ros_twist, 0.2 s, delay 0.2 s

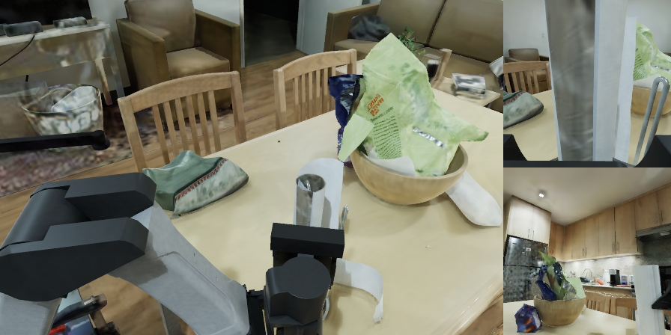R 460 -87 136, 73 68 0, 68 -73 2, 44. Camera 134 -363 603, 49 64 -59, 79 -61 0

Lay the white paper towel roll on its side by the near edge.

twist: {linear: {x: 0.001, y: -0.003, z: -0.001}, angular: {x: 0.01, y: 0.01, z: 0.01}}
gripper: {position: 0.033}
